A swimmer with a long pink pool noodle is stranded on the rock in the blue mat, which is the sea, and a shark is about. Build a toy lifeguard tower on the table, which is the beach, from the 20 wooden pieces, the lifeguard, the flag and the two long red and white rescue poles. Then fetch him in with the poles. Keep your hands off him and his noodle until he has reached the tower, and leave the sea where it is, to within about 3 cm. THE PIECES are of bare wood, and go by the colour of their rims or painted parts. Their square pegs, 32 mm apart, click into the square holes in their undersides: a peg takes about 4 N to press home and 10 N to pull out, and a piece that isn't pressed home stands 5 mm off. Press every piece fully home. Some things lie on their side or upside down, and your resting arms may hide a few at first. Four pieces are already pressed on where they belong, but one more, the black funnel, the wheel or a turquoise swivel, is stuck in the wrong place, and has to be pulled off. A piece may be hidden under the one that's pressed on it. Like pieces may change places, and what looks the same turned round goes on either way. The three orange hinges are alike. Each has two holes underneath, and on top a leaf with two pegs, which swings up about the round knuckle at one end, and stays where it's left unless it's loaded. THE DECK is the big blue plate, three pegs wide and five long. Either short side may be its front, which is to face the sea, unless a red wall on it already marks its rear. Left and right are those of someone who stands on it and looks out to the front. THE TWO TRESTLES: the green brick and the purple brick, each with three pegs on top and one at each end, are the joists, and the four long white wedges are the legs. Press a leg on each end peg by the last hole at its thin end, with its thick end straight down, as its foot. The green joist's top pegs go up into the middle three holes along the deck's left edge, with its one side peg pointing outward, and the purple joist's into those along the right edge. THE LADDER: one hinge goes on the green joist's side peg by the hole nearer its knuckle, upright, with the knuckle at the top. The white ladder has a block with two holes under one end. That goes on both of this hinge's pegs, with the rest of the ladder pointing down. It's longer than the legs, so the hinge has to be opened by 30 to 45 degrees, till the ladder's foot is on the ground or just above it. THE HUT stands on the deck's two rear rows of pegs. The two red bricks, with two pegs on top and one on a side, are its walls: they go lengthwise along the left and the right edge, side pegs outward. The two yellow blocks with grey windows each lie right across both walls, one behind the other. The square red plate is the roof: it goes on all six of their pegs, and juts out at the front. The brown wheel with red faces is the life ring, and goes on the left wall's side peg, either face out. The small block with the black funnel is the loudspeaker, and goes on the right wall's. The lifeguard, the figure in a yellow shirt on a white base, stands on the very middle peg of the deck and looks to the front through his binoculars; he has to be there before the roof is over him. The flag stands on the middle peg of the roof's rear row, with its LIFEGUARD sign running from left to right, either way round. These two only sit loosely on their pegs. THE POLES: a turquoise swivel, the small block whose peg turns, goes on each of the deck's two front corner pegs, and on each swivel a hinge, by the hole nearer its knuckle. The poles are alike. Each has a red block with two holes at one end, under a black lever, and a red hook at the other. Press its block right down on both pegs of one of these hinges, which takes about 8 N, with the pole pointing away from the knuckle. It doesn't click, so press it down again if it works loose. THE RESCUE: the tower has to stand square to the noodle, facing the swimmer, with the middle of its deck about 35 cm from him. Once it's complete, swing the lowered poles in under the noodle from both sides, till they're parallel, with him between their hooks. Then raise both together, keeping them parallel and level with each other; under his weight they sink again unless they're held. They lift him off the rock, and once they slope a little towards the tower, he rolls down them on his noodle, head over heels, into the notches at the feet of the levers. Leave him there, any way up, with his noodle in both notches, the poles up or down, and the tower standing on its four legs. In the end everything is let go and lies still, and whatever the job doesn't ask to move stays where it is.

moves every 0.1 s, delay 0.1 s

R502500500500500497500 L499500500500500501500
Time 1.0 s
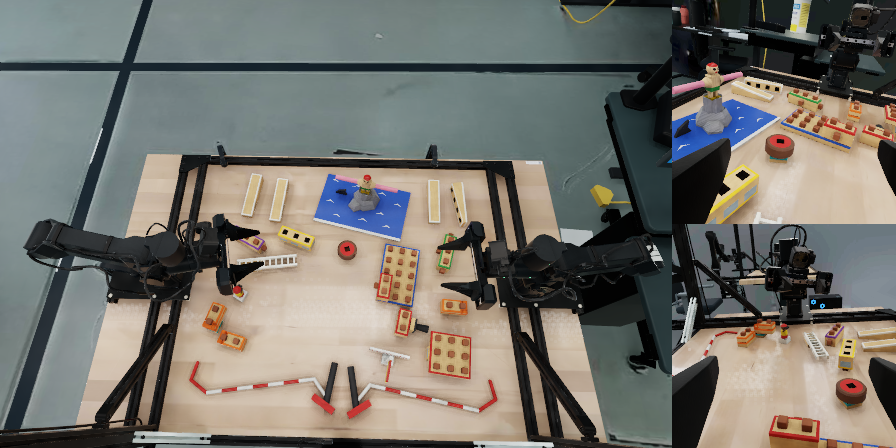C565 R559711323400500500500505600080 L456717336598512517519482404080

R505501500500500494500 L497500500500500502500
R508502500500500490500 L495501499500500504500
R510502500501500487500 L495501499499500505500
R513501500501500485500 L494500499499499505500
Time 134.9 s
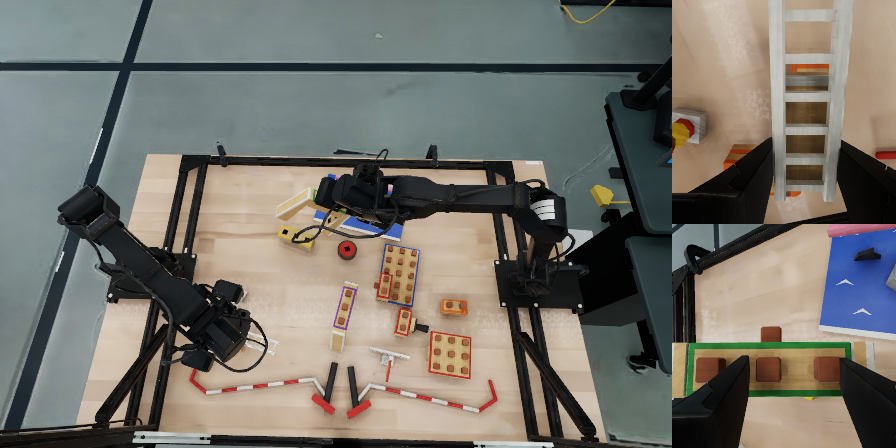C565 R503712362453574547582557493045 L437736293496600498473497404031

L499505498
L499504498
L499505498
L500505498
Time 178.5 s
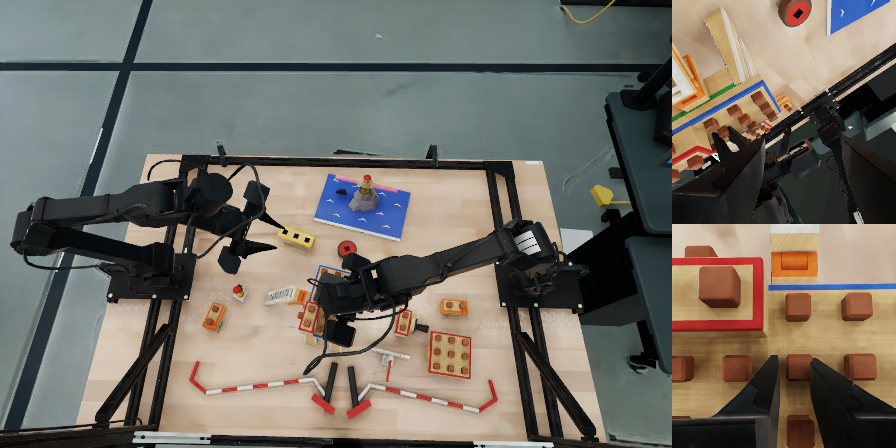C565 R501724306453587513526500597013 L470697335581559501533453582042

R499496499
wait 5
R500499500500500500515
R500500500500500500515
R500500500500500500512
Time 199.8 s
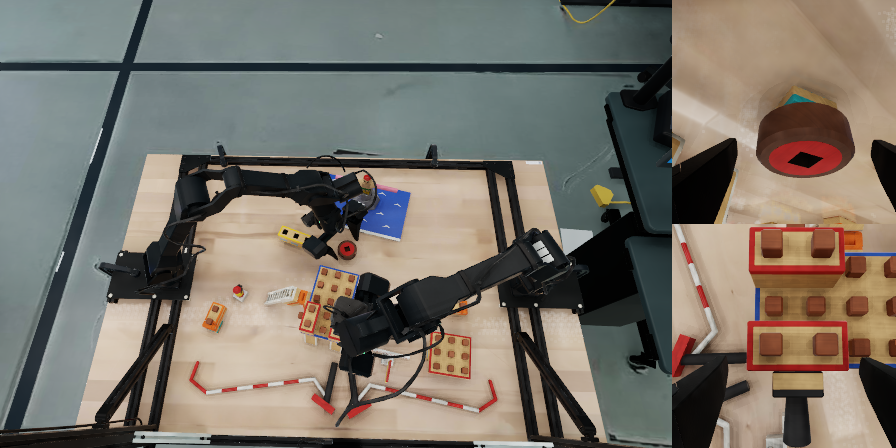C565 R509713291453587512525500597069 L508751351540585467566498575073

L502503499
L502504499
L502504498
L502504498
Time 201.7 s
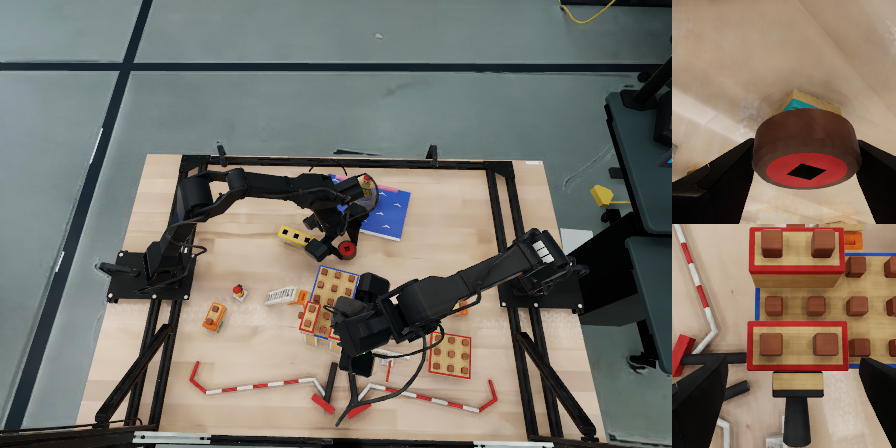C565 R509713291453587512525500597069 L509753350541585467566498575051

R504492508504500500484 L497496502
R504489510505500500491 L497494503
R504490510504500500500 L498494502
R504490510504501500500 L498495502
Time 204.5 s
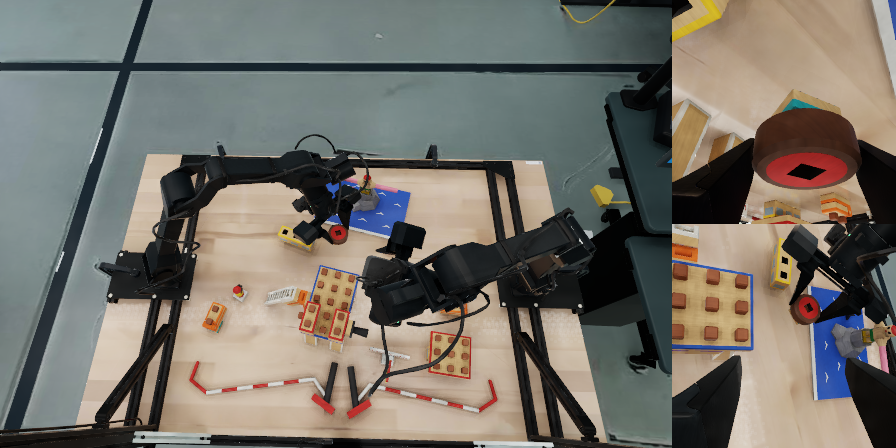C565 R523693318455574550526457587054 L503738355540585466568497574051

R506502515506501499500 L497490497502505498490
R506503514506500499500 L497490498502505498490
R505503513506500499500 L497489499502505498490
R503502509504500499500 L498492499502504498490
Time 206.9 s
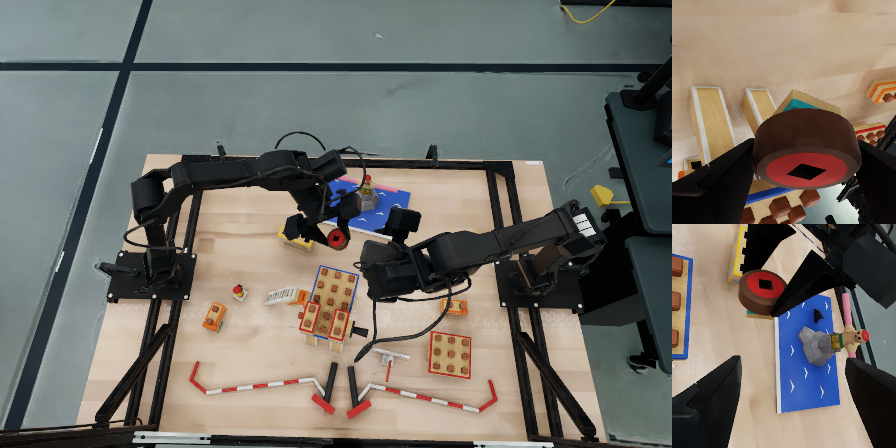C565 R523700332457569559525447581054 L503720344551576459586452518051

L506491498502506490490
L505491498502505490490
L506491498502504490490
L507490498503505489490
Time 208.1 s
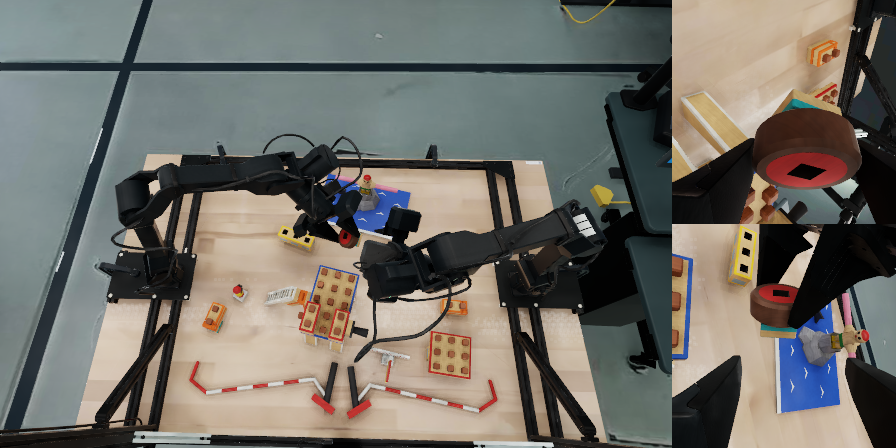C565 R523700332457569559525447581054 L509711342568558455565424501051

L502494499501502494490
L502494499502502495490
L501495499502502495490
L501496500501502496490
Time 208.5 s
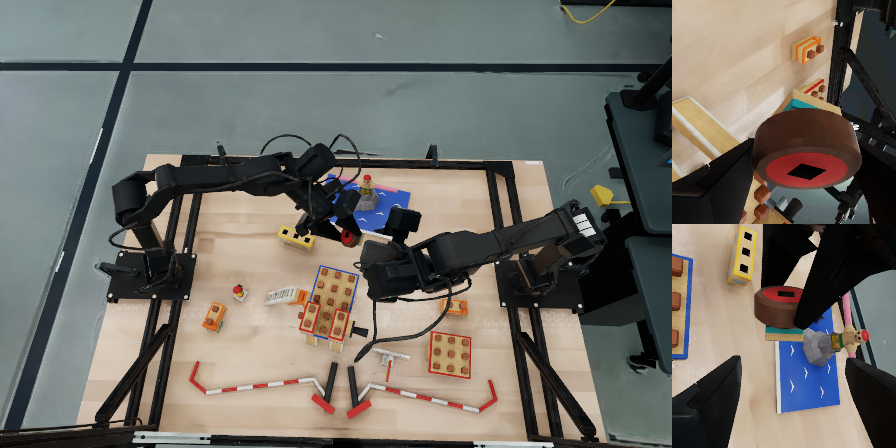C565 R523700332457569559525447581054 L510709342571554454560420498051

L501495500501502496490
L501494500501502495490
L501495499501502495490
L501494499501502495490
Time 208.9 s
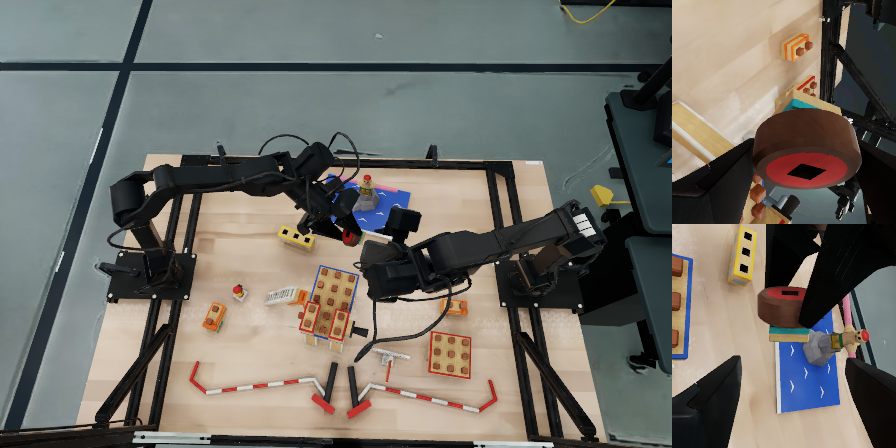C565 R523700332457569559525447581054 L510708342573550453554416495051

L501495499501501495490
L501496500501501496490
hold
hold
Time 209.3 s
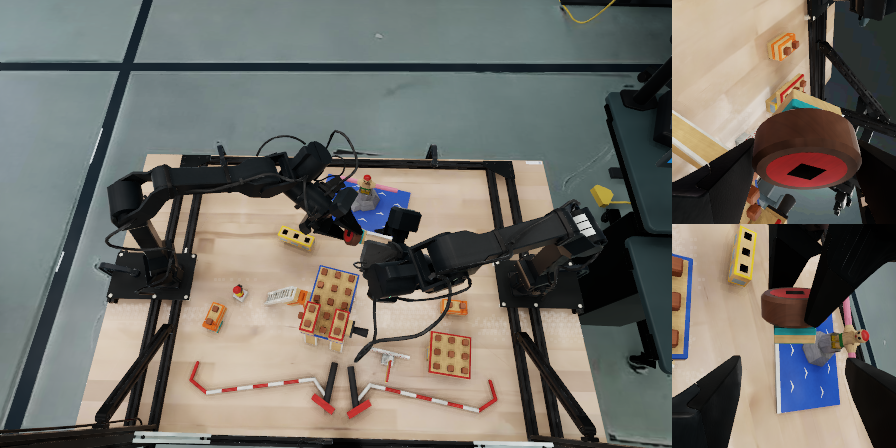C565 R523700332457569559525447581054 L511706341575546452549413493051

hold
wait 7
R497506505
R494512509501501500500
R492515512
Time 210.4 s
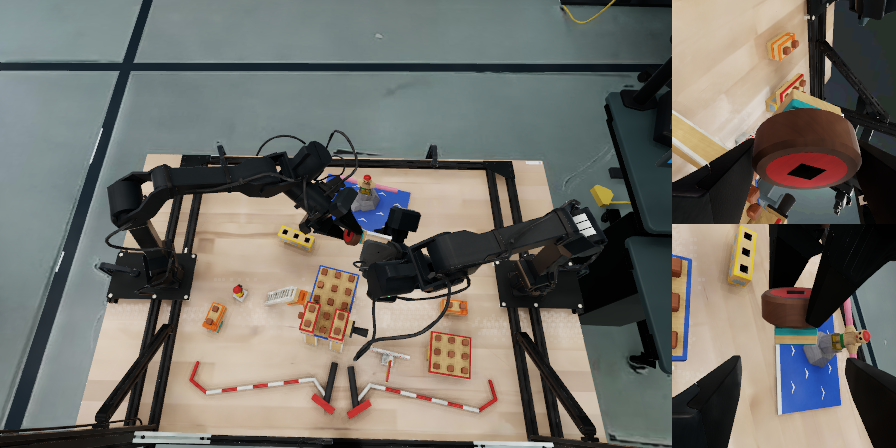C565 R523701333457568559526447581054 L511706341575546452549413493051

R492513511
R494510508
R495508506
R495507506
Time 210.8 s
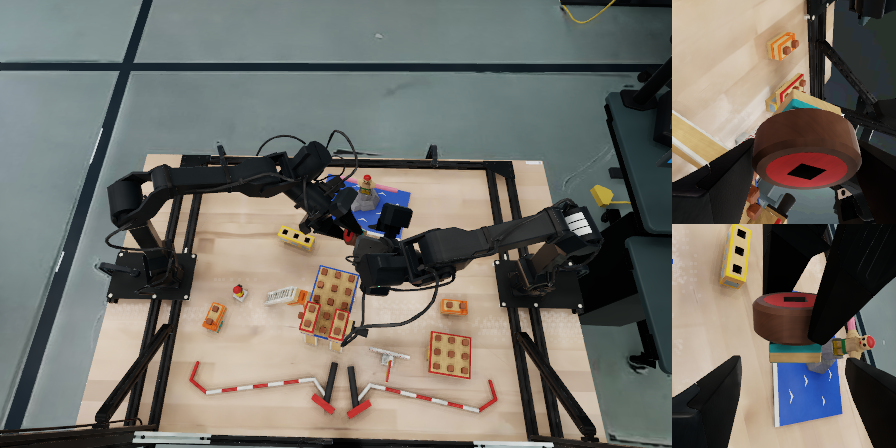C565 R520706337457568560526446580054 L511706341575546452549413493051

R496507506
R497505504
R498504502
R498503502
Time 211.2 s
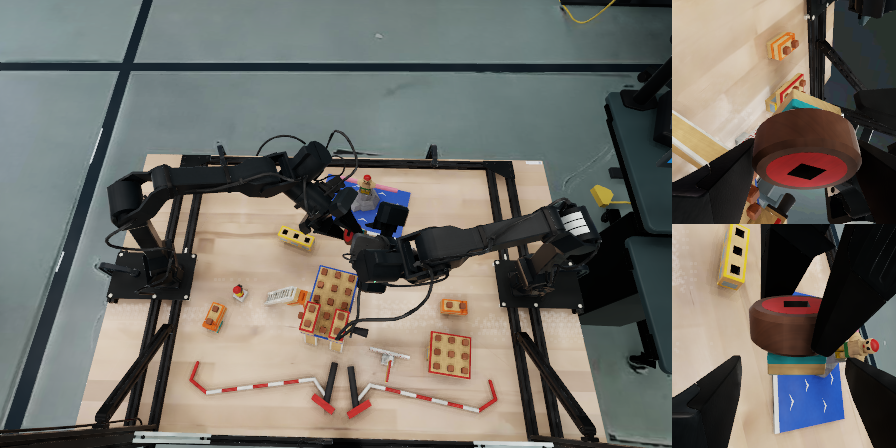C565 R519708339457568560526446580054 L511706341575546452549413493051

R498504503
R497504503
R497504503
R498503502
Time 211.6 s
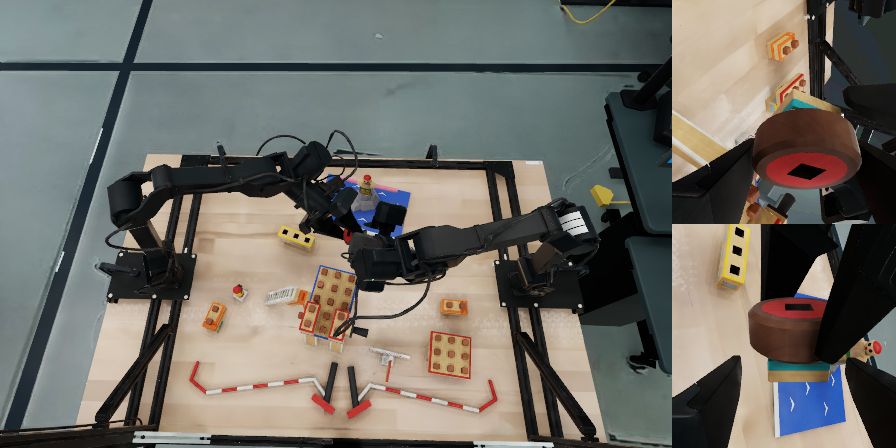C565 R518709340457568560526446580054 L511706341575546452549413493051

R499502501500500501460
R500501500500500501460
R500501500500500500460
R499500500500500500470
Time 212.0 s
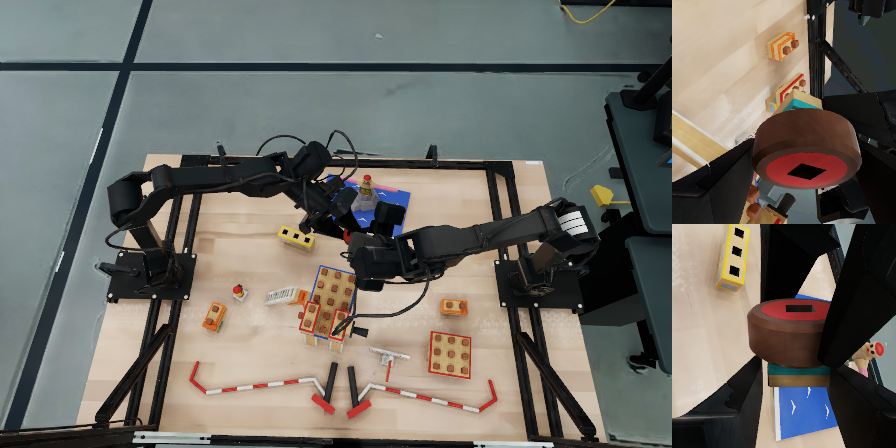C565 R518710340457568559526446580031 L511706341575546452549413493051

R499500500500500500470
R500500500500500500470
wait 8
R501502500 L500499500
R502503500500500498490 L499497500
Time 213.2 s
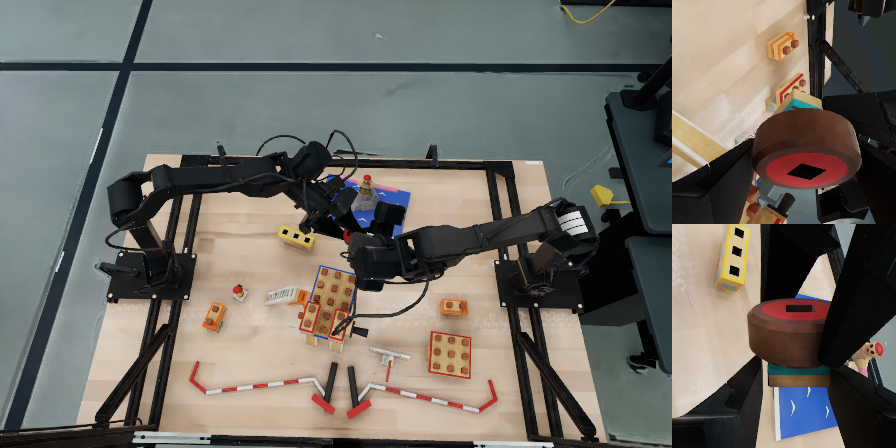C565 R518710340457568559526446580031 L510706341574546452549413493051

R502504501 L499495499500500499490
R503505501500500498490 L499496499
R504507501500500497490 L499496500500500499490
R504508501500500496490 L499494499500501498490
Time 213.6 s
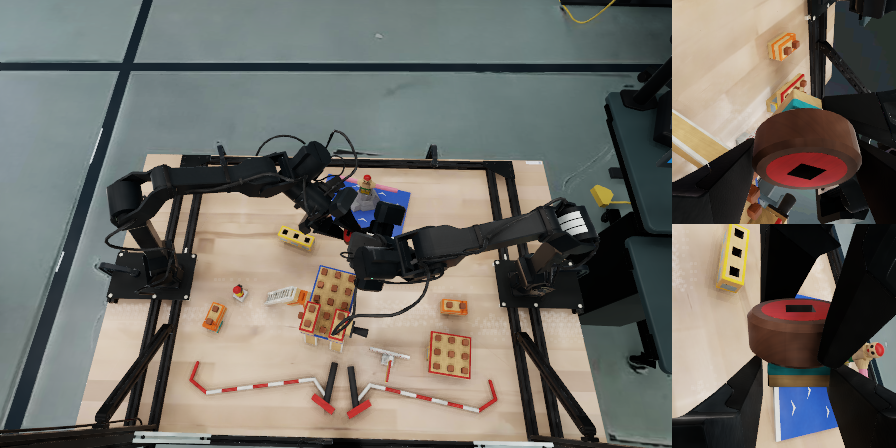C565 R518710340457568560527447580031 L510706341574546452550413493051

R505507500 L500495499
R507507501500500499490 L500495499
R508507501 L500495499
R506505500 L500495499
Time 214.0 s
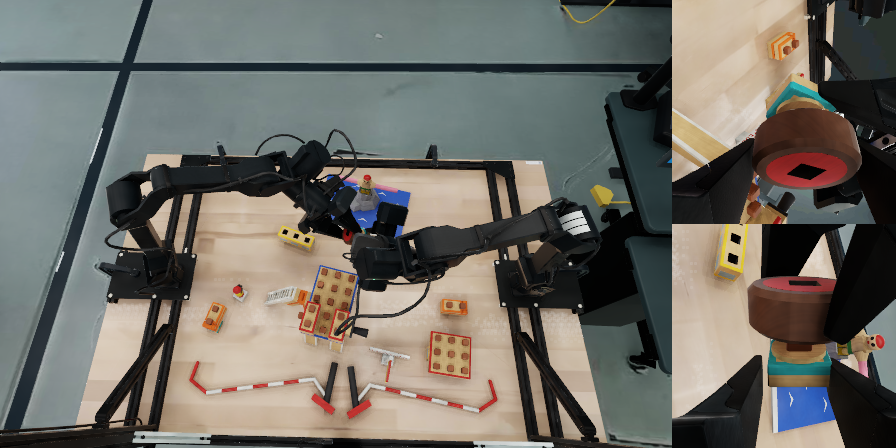C565 R520712341459569560525445580031 L510705341575545451549413493051

R504500499
R505501500
R505502500500500501490
R504501500
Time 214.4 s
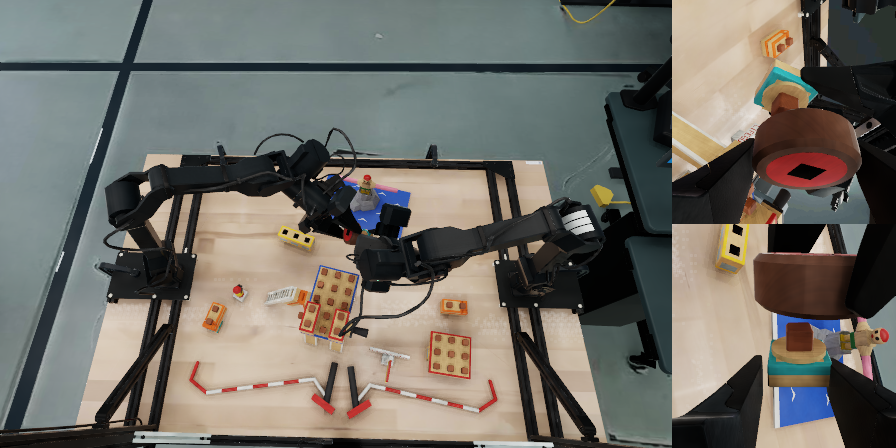C565 R522713341459569559525446580031 L510704341575545451548412493051

R504501500500500502490
R505501500
R505501500
R505500500
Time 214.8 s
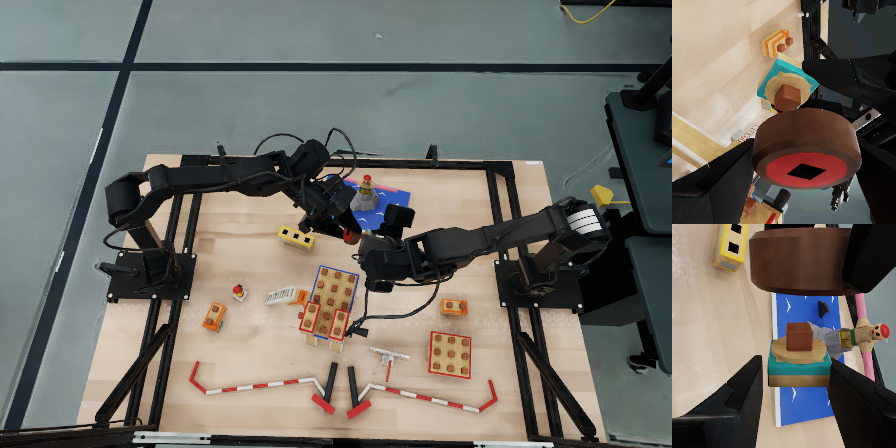C565 R524714341458568559526446580031 L510704341575545451548412493051

R503500501
hold
hold
hold
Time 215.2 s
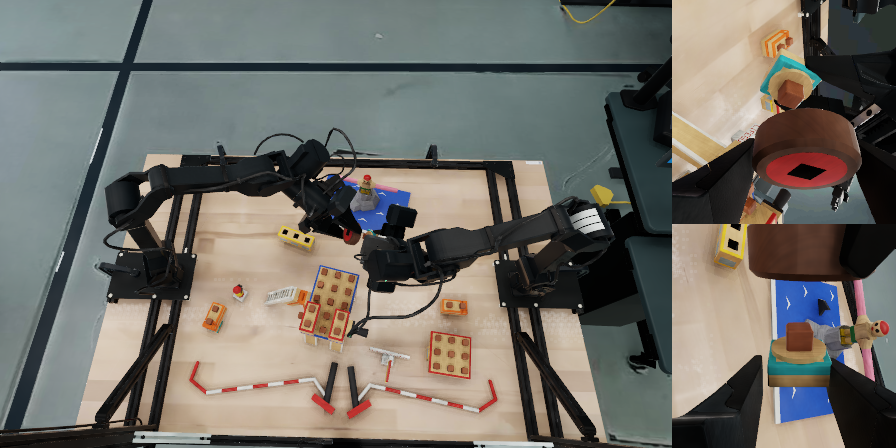C565 R525714341458568559526446580031 L510704341575545451548412493051

R508504501
R515509500
R522511491498497503490
R525510480495495505490
R516506485496496504490
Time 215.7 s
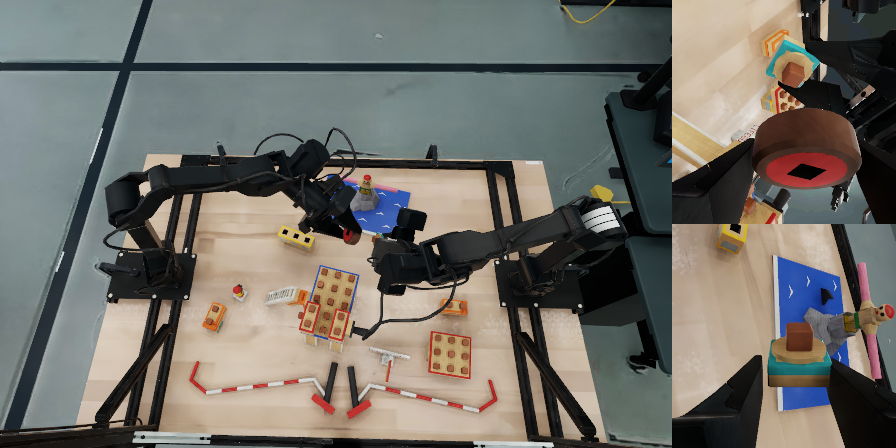C565 R531717338455568557525448582031 L510704341575545451548412493051

R507500480495494504490
R503495471493492507490
R503495468493492506490
R497497470492492509490
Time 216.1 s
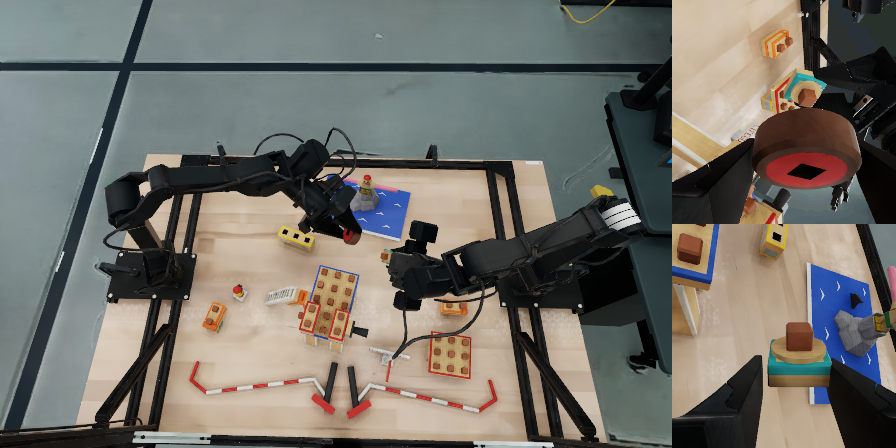C565 R534717329444569547521457588031 L510704341575545451548412493051

R491498468491491512490
R485499467490491515490
R482499470490492515490
R481499475491493516490
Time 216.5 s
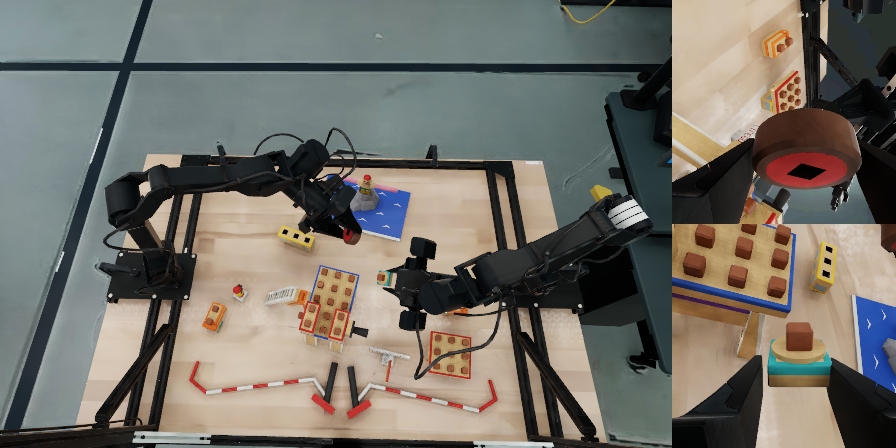C565 R530716316429563531516472594031 L510704341575545451548412493051

R482498477492493517490
R483496481492494518490
R484494484492494518490
R485492490493496518490
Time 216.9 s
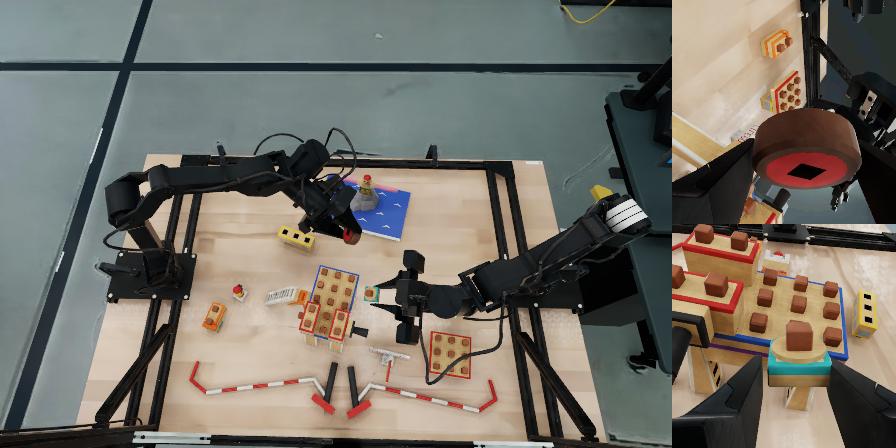C565 R522715307411544516512489599031 L510704341575545451548412493051

R486492495495498518490
R486490506497501519490
R486488516498503519490
R488493526500506517490
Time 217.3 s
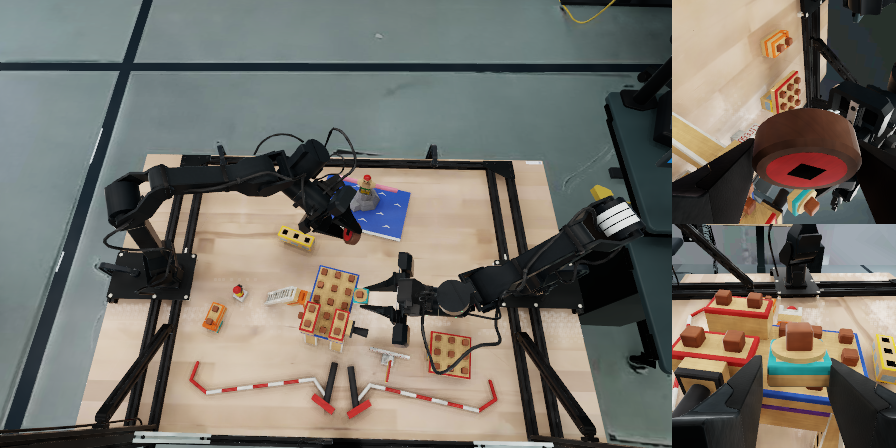C565 R516711307404523514513497599031 L510704341575545451548412493051

R490498527501507513490
R493502525502507510490
R496508515501505506490
R499513507501502503490
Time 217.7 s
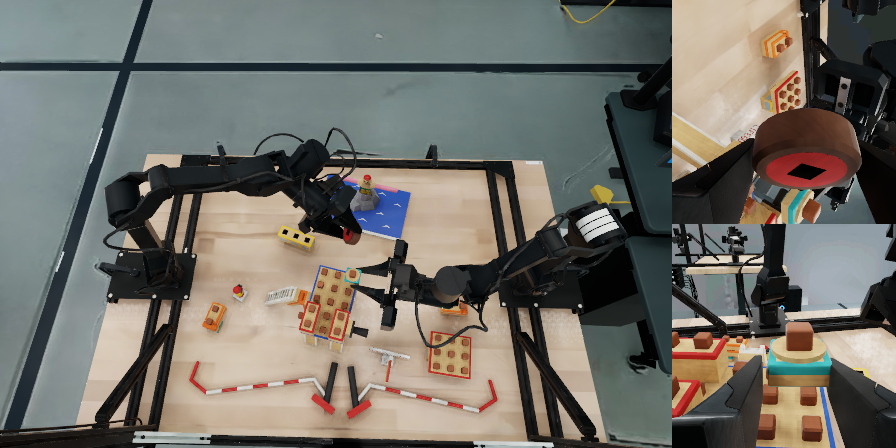C565 R512711317403505523523499597031 L510704341575545451548412493051

R500514503
R500512503
R500510502500501500490
R500508502
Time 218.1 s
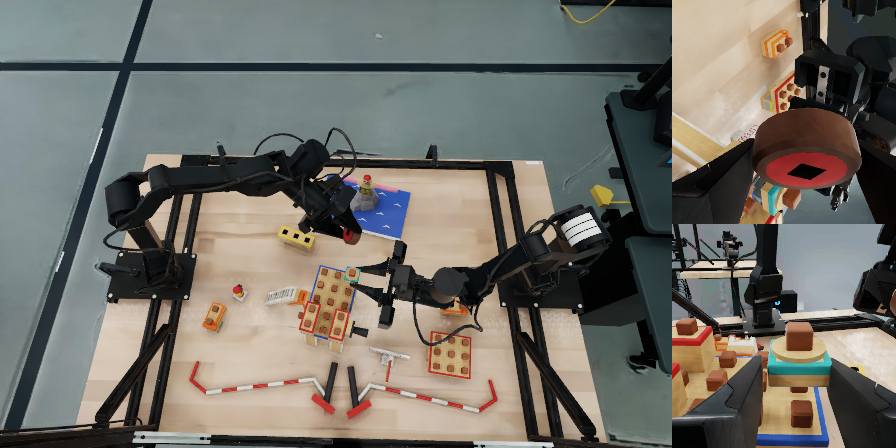C565 R512715318403504524524499597031 L510704341575545451548412493051

R500506501
R500506501
R500506502500500501490
R500506502
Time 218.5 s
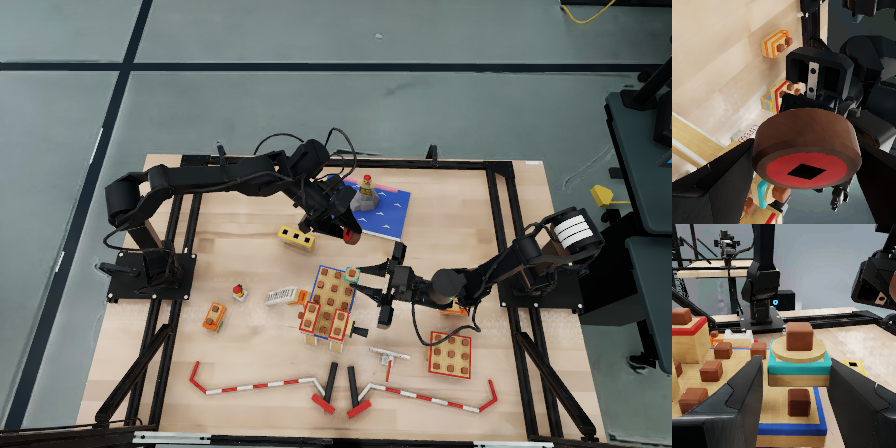C565 R512718319403503525525499597031 L510704341575545451548412493051

R500505501
R500503500
hold
hold
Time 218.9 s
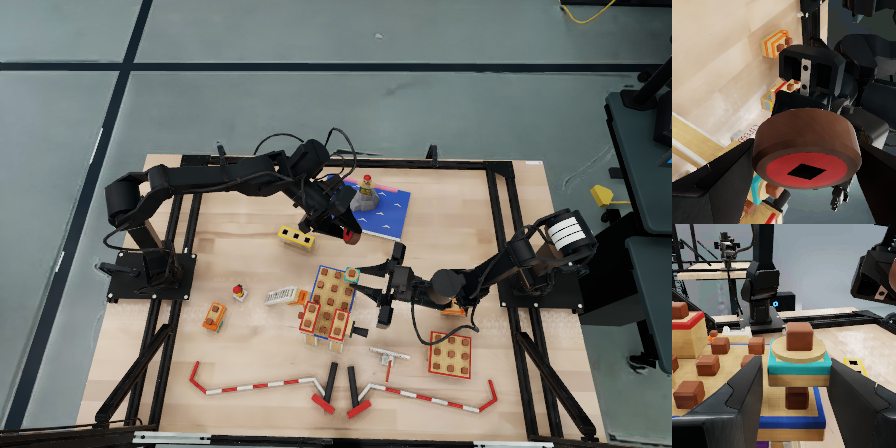C565 R512719319403503524524500597031 L510704341575545451548412493051

hold
R500503500501501500490
R500504500
R500504500
R501505500
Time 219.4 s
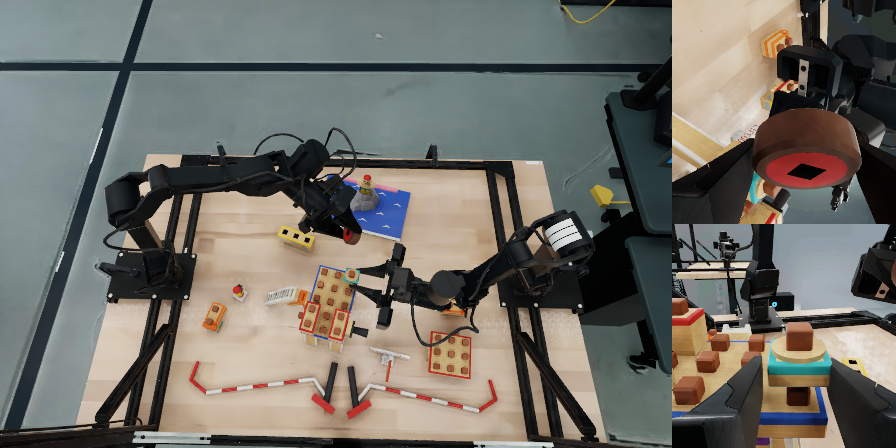C565 R512720319403502525525499597031 L510704341575545451548412493051

R500505501
R500505500
R500504500
R500504500
